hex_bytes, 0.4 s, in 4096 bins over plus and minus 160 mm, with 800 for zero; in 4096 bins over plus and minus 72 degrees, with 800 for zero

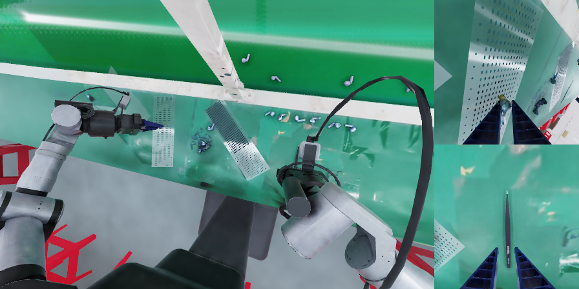R 100 627 -95, 2 98 20, 99 1 -14, 23. L -386 664 48, 68 73 4, 71 -67 23, 16. Camera 686, -24 97 -3, 97 24 0

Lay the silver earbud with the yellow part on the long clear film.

7EF80D81E7F57FD7FCC487F78098058007FD804B9D
